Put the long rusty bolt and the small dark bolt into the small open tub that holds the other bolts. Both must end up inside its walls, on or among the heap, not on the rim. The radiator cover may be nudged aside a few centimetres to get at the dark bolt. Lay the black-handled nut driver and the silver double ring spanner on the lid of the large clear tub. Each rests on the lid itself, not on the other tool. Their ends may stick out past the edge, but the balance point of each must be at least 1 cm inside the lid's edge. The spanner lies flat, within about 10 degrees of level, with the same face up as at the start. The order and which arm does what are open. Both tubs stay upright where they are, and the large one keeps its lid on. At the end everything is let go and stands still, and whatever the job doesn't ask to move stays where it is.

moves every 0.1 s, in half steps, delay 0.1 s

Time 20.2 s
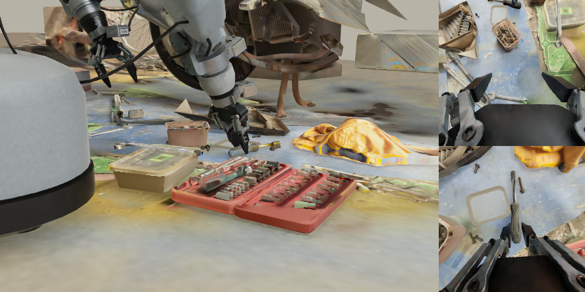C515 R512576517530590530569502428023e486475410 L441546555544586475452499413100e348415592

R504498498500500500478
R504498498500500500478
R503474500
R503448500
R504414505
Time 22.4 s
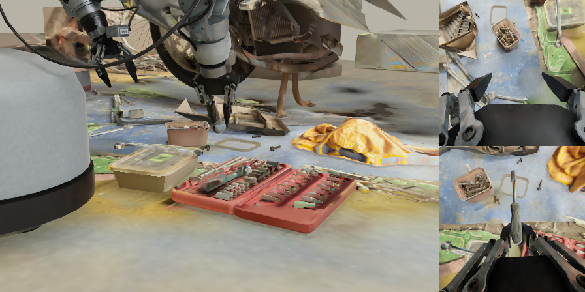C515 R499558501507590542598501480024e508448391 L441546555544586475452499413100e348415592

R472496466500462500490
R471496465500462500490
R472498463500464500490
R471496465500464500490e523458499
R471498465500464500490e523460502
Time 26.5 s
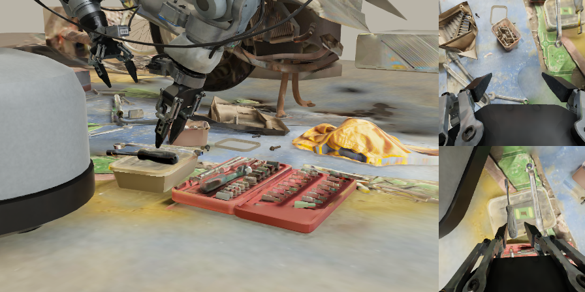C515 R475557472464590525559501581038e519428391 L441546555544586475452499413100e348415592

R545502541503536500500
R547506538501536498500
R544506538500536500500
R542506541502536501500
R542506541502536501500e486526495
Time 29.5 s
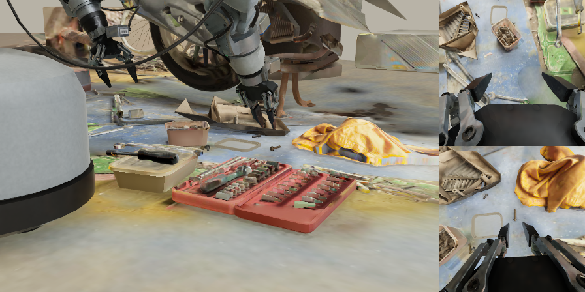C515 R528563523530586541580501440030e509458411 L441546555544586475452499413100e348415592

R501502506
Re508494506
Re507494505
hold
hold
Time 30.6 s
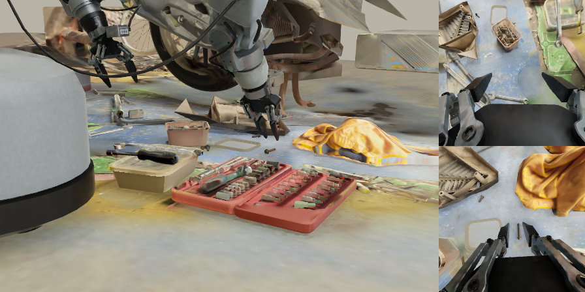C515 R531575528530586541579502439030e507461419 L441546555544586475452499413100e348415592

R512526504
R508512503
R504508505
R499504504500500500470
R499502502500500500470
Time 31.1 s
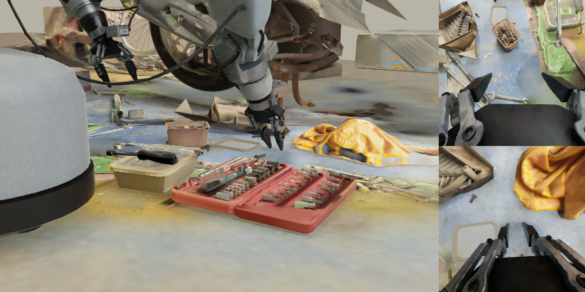C515 R533577529530586541579501439019e506462423 L441546555544586475452499413100e348415592

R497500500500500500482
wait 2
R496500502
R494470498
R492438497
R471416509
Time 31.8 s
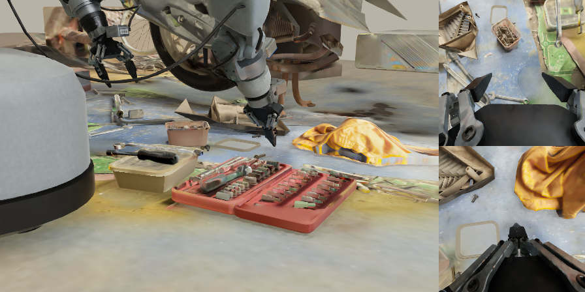C515 R532573528530587540579501438000e507462421 L441546555544586475452499413100e348415592

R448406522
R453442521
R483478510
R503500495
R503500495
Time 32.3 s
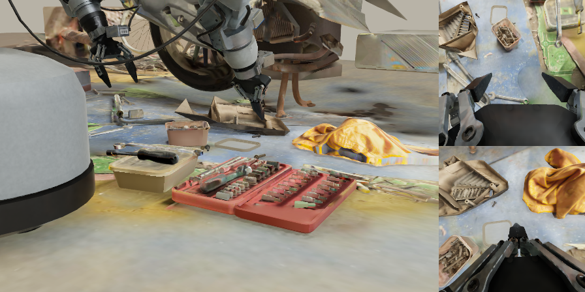C515 R525561531530586541579501439000e508460417 L441546555544586475452499413100e348415592

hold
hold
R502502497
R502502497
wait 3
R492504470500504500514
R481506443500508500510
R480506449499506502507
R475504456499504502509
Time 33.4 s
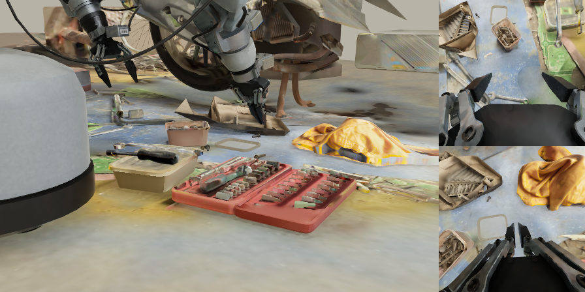C515 R523562522532587539577501436010e507459411 L441546555544586475452499413100e348415592

R478502455500506500509
R478506451500506500507
R484504474
R488502479502500501510
R489502478502502501510
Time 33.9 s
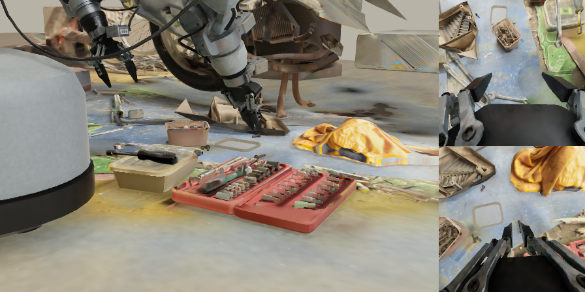C515 R520562514533586538574502433021e505459404 L441546555544586475452499413100e348415592

R490504473500502500507
R487502481
R490502486500502500500
R492502487
R492502487
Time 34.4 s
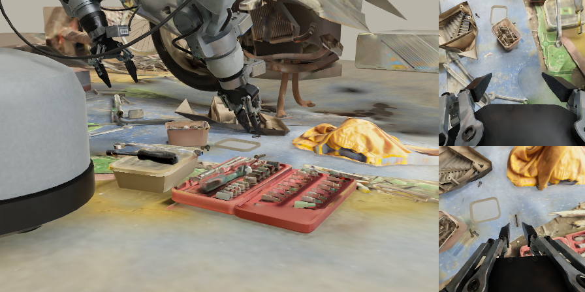C515 R518563508534586538573502431028e504458400 L441546555544586475452499413100e348415592

R493502485
R492502487500502500500e489504488
R493500493e490506493
hold
hold
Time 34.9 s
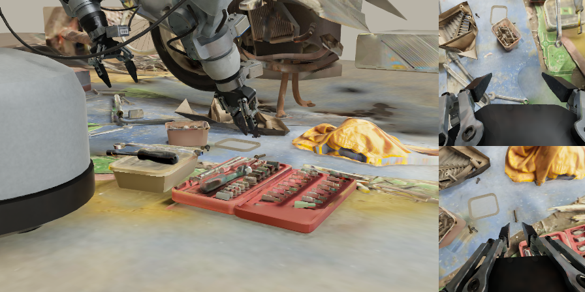C515 R517564506534586537572502430028e503458399 L441546555544586475452499413100e348415592

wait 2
R510522510500492500500
R519548515500484500500
R526560516498482499500
R524560514498482499500
R518542513498490499500
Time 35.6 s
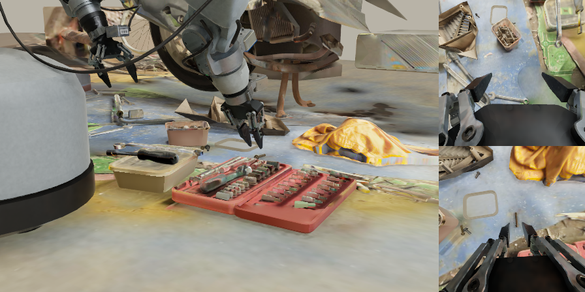C515 R520574510529586542580502440028e504459402 L441546555544586475452499413100e348415592

R513526506
R504514508
R501508508
R501504506500500500472
R498500506502500501472
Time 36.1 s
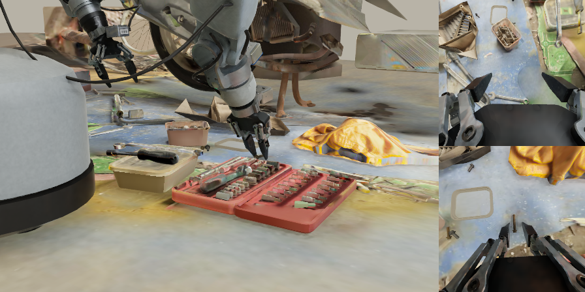C515 R522578510529587541581501441011e504460405 L441546555544586475452499413100e348415592

R497500505502500501483
hold
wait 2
R497468500
R495438497
R477414518e501488474
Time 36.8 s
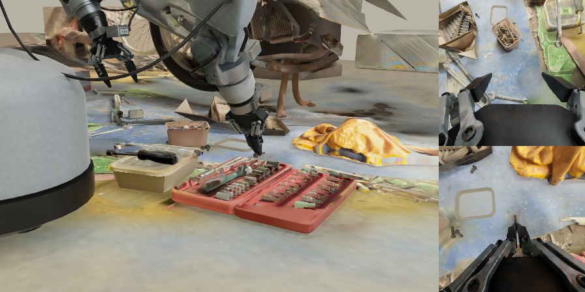C515 R522572509529587541580501441005e504459404 L441546555544586475452499413100e348415592

R456408542e496502492
R458442539
R482478519
hold
hold
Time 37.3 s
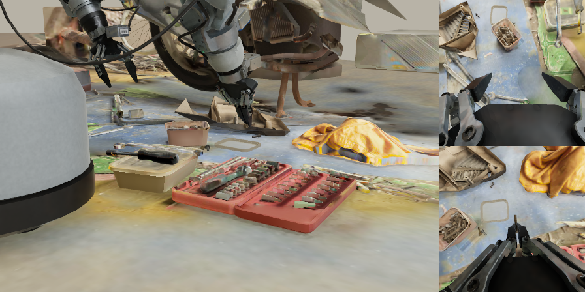C515 R516561515529586542581502441005e505459403 L441546555544586475452499413100e348415592

hold
R477498518498492499496
R455496539498486499496
R442494555502484501496
R443494553503482500496
R446494550501482498496
R444496549500484500496
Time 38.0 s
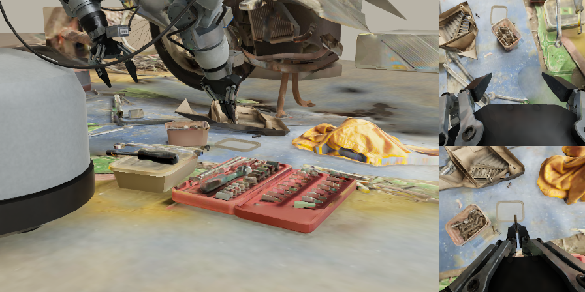C515 R504560525523586545588501452005e505461410 L441546555544586475452499413100e348415592

R446494550500484500496
R447494551500482500496e513498551
R448494549500482500496e517494553
R456502545501484498496
R459510537500488500496
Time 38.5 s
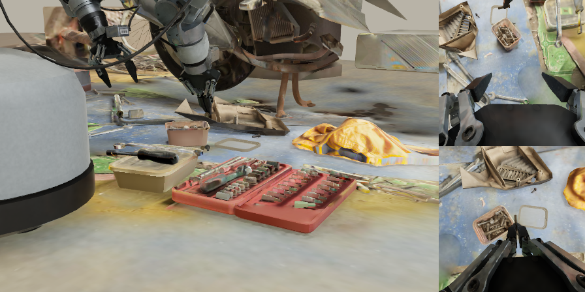C515 R491558538516586548594501465005e506462421 L441546555544586475452499413100e348415592

R465514529500490500496
R473510525500490500496e510492539
R485506514e517484531
R497510508
R498518503
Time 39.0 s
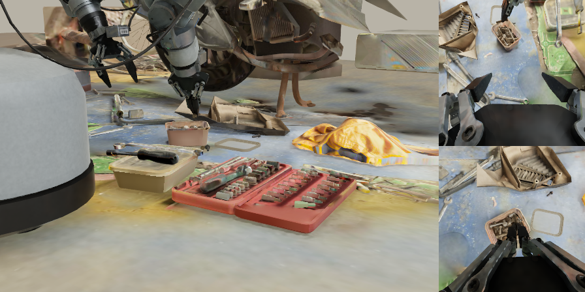C515 R486561542513586549596502471005e507462428 L441546555544586475452499413100e348415592

R495520504
R493518503e505494518
R493516503e508492520
R498514503
R497514505
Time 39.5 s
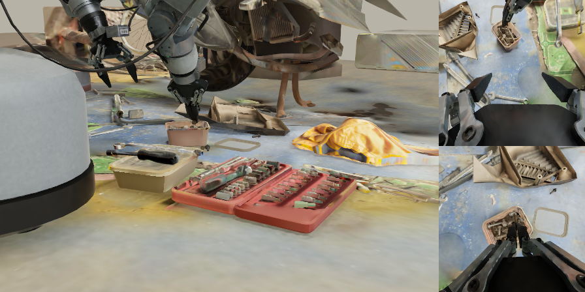C515 R485566543513586549596502471005e507462431 L441546555544586475452499413100e348415592

R497510505
R496504502
R496502502
R496502502
R496500502
R494500501
R494500501
R494500501
R496500502
R497500500
hold
R499500502500498500516
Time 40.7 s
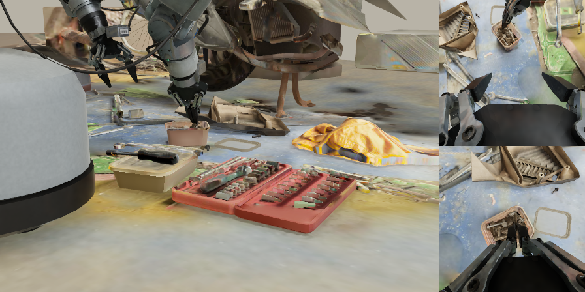C515 R485566543513586549596501471005e507462432 L441546555544586475452499413100e348415592

R499500502500498500516
R500500500500498500512
hold
hold
hold
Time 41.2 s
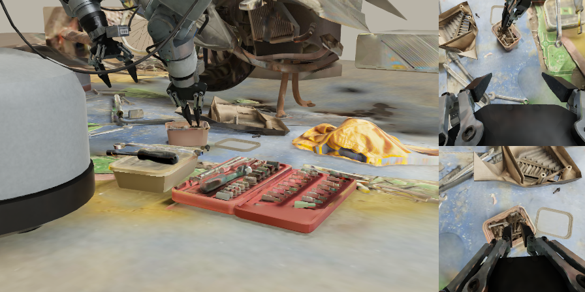C515 R484566543513586549596502472019e507461432 L441546555544586475452499413100e348415592

hold
R519470504500508500500
R534440507502518501500
R554454521507526505500
R563488525507532507500
R573510517504536505500
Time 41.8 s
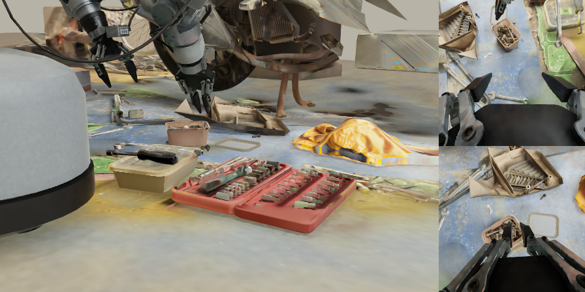C515 R494559545518586548590505456019e507461431 L441546555544586475452499413100e348415592

R571512518504536505500
R561512518504532505500
R554510513504528505500
R544508511504522505500
R525506506500514503500
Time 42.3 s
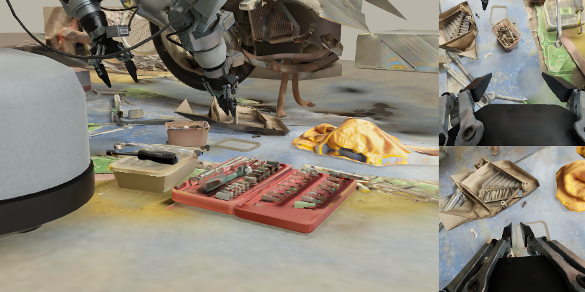C515 R510562549527585544575510434019e504464433 L441546555544586475452499413100e348415592

R520504507500512503500
R518504510503512502500
R521504508502512501500
R515506503500510503500
R513502506502508501500
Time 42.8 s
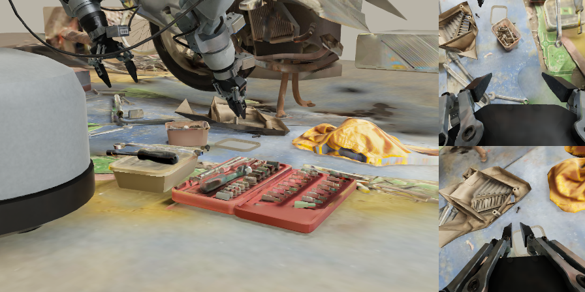C515 R514563551530585543569512428019e503465435 L441546555544586475452499413100e348415592

R514502505502508501500
R511502505500508503500
R514504505500508503500
R509502504
R503500502
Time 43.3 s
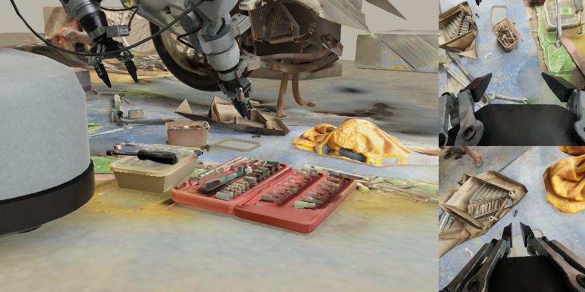C515 R517564551531585541565513425019e502465437 L441546555544586475452499413100e348415592

hold
hold
hold
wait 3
R508524510
R517546521
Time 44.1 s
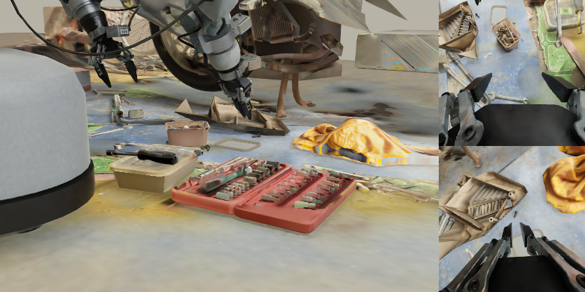C515 R517566554530585542564514425019e501466440 L441546555544586475452499413100e348415592

R524558522498498499500
R528560519
R524542512
R517524504
R512512501
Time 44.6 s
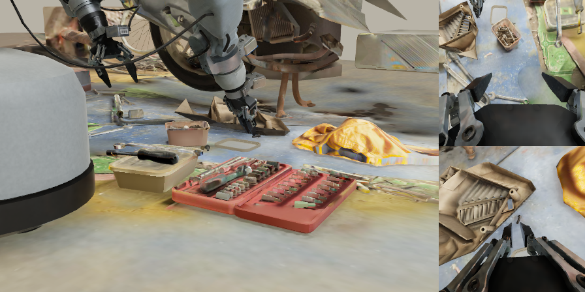C515 R521576558530586542565514425019e498467447 L441546555544586475452499413100e348415592

R508508503
R506504502501498498481
R503502500501498498481
R502502497498500499490
R503502495498500499494
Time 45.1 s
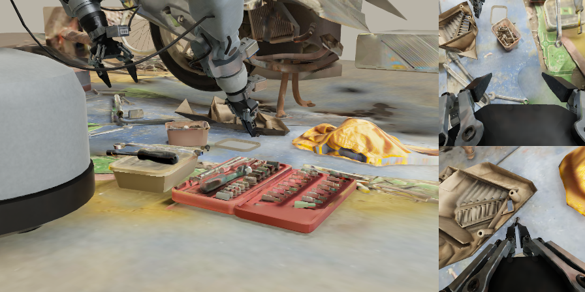C515 R522577559531585543565514425007e497467448 L441546555544586475452499413100e348415592

R502500497498500499494
R502500497498500499494
R499470494
R497438493
R473414493
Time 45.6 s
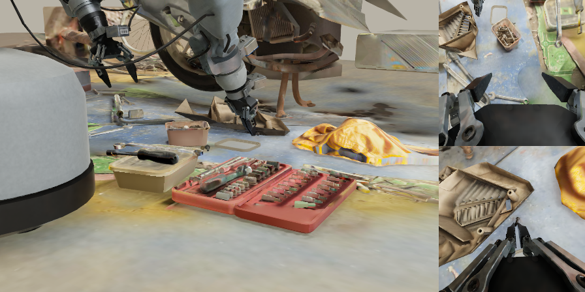C515 R521572557531586541565512425007e498467446 L441546555544586475452499413100e348415592

R446406489
R452442496
R478480504
R502500497
R505502493e496506492
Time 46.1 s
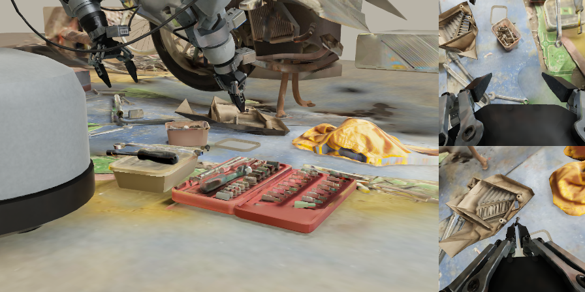C515 R514560556531585542565514425007e501466440 L441546555544586475452499413100e348415592

R505502493e496506492
R503502495
R504500498
R504500498
R502500497
R502500497
hold
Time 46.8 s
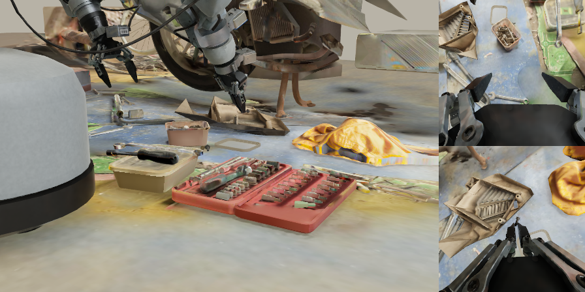C515 R515560555531585542565513425007e501466439 L441546555544586475452499413100e348415592

hold
hold
R472498491500496500494
R444496483500492500494
R422498479500490503494
R448500488500494503494
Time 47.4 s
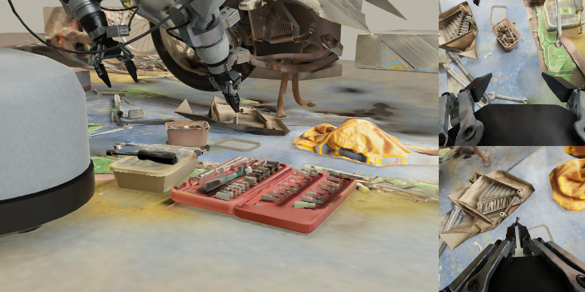C515 R506560553529585543568513428007e500467436 L441546555544586475452499413100e348415592

R453498487500494500494
R442496481501494498494
R420498478502492501494
R446500487500494503494
R451500486499494502494
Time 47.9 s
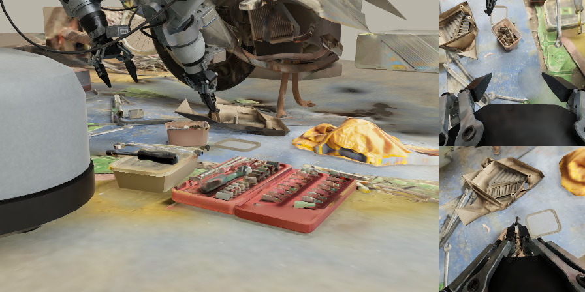C515 R493559549527585545572514432007e498469432 L441546555544586475452499413100e348415592

R442496481500494500494
R422498479499490502494e475518480
R449500486499494502494e481514485
R455506488500496503494
R454506490502496501494
